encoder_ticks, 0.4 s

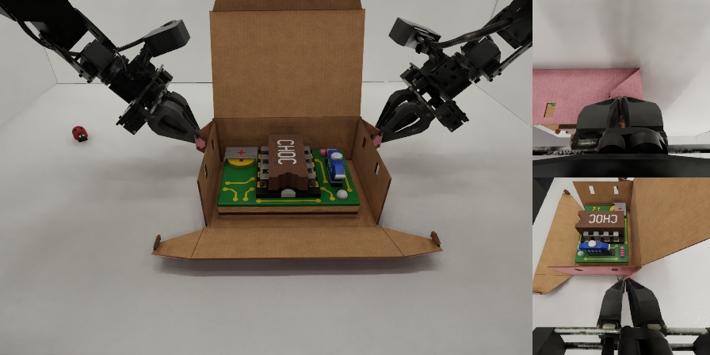R joints -4 24 33 56 52 -137, 341 -177 69, 0 67 -75, 100 1 1, 0. L joints -6 23 35 -65 48 135, 335 123 72, 3 -67 -74, 100 3 2, 0. Camera -110 -3 320, 80 2 -60, 2 -100 -1
1998,2322,2418,2683,2643,487,0,1985,2305,2448,1310,2591,3583,0

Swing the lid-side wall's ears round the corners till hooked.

2044,2305,2441,2715,2618,498,0,1937,2311,2453,1281,2565,3569,0
